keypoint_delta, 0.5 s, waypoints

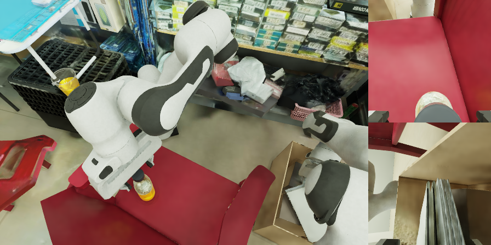R 471 759 201, -50 45 -74, 16 89 43, 48. L -120 550 183, 24 95 -21, -63 -1 -77, 71. Camera 997, 1 84 54, 100 -1 0

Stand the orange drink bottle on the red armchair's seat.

R495521488495505492513547537 L498456499498500497505499508
